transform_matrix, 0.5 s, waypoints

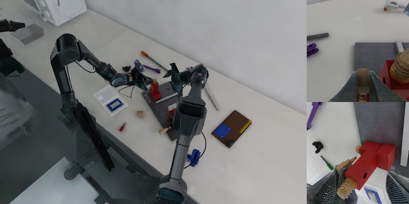R 402 43 129, -7 67 -74, -43 -69 -59, 59. L 375 138 95, 80 -29 -53, -32 -95 4, 12. Camera -153 -356 907, 44 39 -81, 67 -75 0
right matrix: 0.902 -0.427 -0.071 0.402 -0.272 -0.687 0.674 0.043 -0.336 -0.589 -0.735 0.129; gripper: 0.059
left matrix: 0.508 -0.318 0.801 0.375 -0.139 -0.947 -0.288 0.138 0.850 0.035 -0.525 0.095; gripper: 0.012

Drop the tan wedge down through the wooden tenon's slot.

right matrix: 0.902 -0.427 -0.071 0.402 -0.272 -0.687 0.673 0.043 -0.336 -0.588 -0.736 0.129; gripper: 0.060
left matrix: 0.477 -0.333 0.813 0.377 -0.151 -0.943 -0.298 0.137 0.866 0.019 -0.500 0.085; gripper: 0.000
